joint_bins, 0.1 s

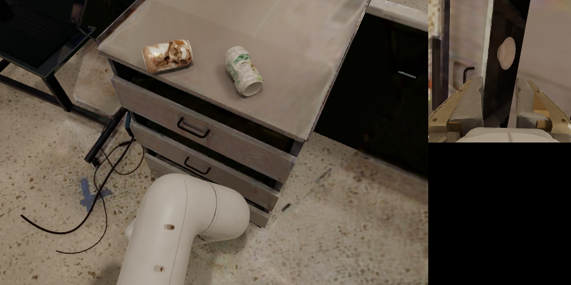R joints 14 70 45 111 -141 75 47, 588 81 287, 82 18 -55, 53 12 84, 39. Camera 279 -222 1330, 45 23 -86, 45 -89 0

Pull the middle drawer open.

127 126 129 130 129 128 128 63
